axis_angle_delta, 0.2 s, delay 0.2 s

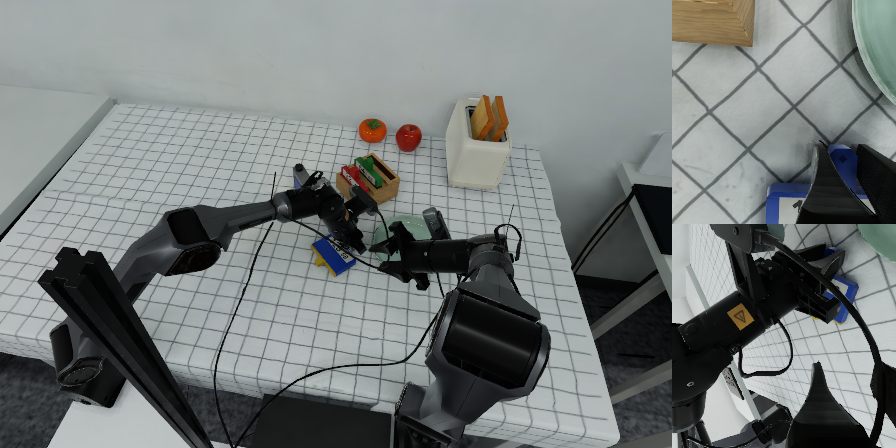R 269 -197 135, 27 74 -62, -37 -51 -78, 37. L 383 -128 17, 24 -25 -94, -71 -70 0, 24. Camera -158 -172 766, 61 9 -78, 16 -99 1

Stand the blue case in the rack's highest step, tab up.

right position: 0.0 0.0 0.0; gripper: 3.8
left position: -0.2 0.1 1.8; rotation: -0.71 0.39 -0.58 0.5; gripper: 0.0
